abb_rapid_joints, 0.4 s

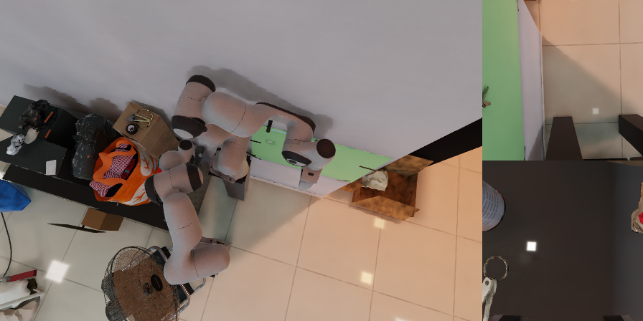R joints 122 57 2 -108 26 159 -40, -310 214 67, -12 -15 -98, -5 99 -14, 45. L joints 1 -39 -1 -159 0 119 45, 326 250 495, -2 1 -100, 0 -100 -1, 78. Camera 139 -104 1561, -9 28 -96, 96 28 0
T_ROB_R: MoveAbsJ [122.3,57.0,1.6,-107.7,26.2,159.1,-39.6], vmax, fine, tool0;
T_ROB_R: g_MoveTo 45.1;
T_ROB_L: MoveAbsJ [0.6,-38.7,-1.1,-158.6,0.0,119.1,45.0], vmax, fine, tool0;
T_ROB_L: g_MoveTo 78.0;

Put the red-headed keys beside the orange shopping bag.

T_ROB_R: MoveAbsJ [122.2,61.0,1.5,-98.3,28.9,152.0,-39.7], vmax, fine, tool0;
T_ROB_R: g_MoveTo 46.4;
